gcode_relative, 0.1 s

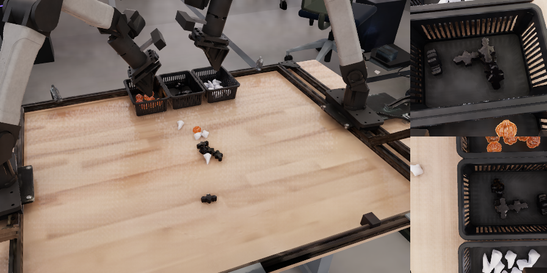R 234 -132 125, 2 29 -96, 100 -4 1, 28. L 301 65 39, -8 -57 -82, -99 13 1, 31. Camera -727 264 595, 77 -29 -57, -35 -94 0

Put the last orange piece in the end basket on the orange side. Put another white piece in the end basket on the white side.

T1 G91 G1 X-24.4 Y12.4 Z-4.6 A-0.6 B0.3 C6.3 S27.2
T2 G91 G1 X-3.5 Y0.7 Z25.5 A-0.6 B-0.1 C-1.7 S30.6
